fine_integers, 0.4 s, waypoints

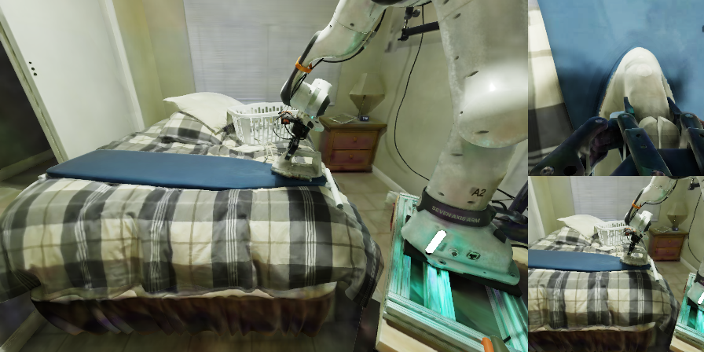R 551 -238 126, 32 15 -94, 45 -89 1, 32. Camera 150 585 493, 48 -74 -46, -84 -55 1
55062,-23789,12550,-29356,-6934,-5389,3231

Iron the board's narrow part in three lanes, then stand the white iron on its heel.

54885,-24372,11884,-29352,-7081,-5165,13
